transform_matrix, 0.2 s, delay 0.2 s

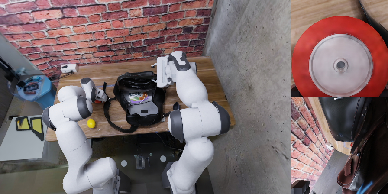R 584 -128 357, 30 86 -42, -88 8 -47, 78. L 605 340 32, -1 0 -100, -26 -97 0, 78. Camera -106 -31 1222, 51 -3 -86, -10 -100 -2
right matrix: 0.369 -0.878 0.304 0.584 -0.510 0.082 0.856 -0.128 -0.777 -0.471 -0.418 0.357; gripper: 0.078
left matrix: 0.965 -0.262 -0.012 0.605 -0.262 -0.965 -0.002 0.340 -0.012 0.005 -1.000 0.032; gripper: 0.078

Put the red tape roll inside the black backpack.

right matrix: 0.369 -0.879 0.304 0.584 -0.509 0.082 0.857 -0.128 -0.778 -0.471 -0.417 0.356
left matrix: 0.964 -0.264 -0.005 0.607 -0.264 -0.964 -0.004 0.338 -0.004 0.005 -1.000 0.033
